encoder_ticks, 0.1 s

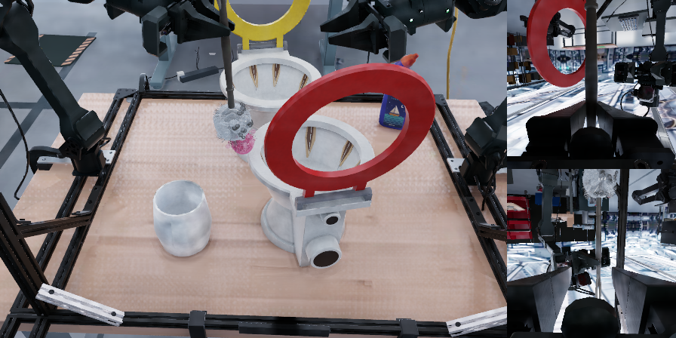R joints 11 70 75 -16 -1 1, -82 -66 425, -21 96 -19, -98 -22 1, 43. L joints -20 67 78 -21 1 3, -136 104 456, -35 -92 -16, 93 -36 2, 13. Camera -760 40 741, 74 3 -67, 3 -100 0
2178,2850,2902,1871,2035,2056,43,1819,2806,2940,1815,2057,2078,13

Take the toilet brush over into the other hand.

2187,2898,2978,1852,2040,2054,40,1881,2943,3072,1800,2057,2069,0
